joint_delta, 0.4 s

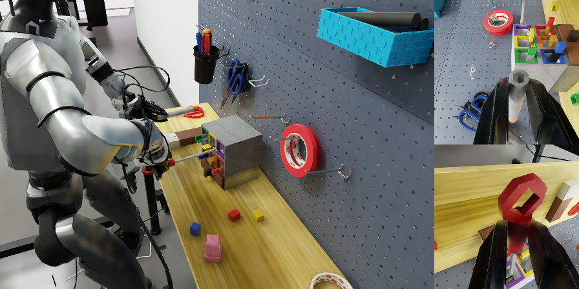R joints -50 -67 72 -27 -62 -21 22, 190 -58 127, 17 53 -83, -24 84 48, 17. L joints -11 66 -54 15 53 -16 61, 218 144 150, 67 -74 0, -1 -1 -100, 15. Camera 162 -711 605, 20 81 -55, 97 -24 0

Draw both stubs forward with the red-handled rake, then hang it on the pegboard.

R496500496502511495497483 L500500500500500500500485
